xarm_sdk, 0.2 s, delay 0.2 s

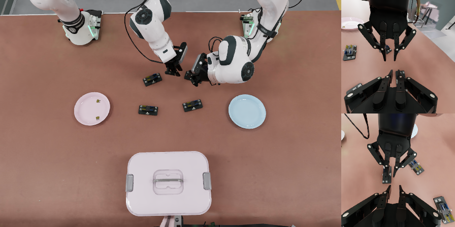R 308 41 112, 9 38 -92, 94 -34 -5, 28. L 312 101 99, -42 -54 -73, -89 42 19, 18. Camera 869 28 1034, -35 -3 -94, -1 100 -2
right.set_servo_cartesian([308.0, 41.2, 112.1, -177.0, -22.9, 69.0])
right.set_gripper_position(270)
left.set_servo_cartesian([312.3, 101.2, 98.9, 165.3, -41.0, -105.8])
left.set_gripper_position(176)

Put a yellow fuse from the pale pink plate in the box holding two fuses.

right.set_servo_cartesian([320.8, -27.4, 121.0, -177.5, -19.6, 72.3])
right.set_gripper_position(272)
left.set_servo_cartesian([313.6, 46.3, 121.5, 177.1, -42.3, -115.8])
left.set_gripper_position(172)
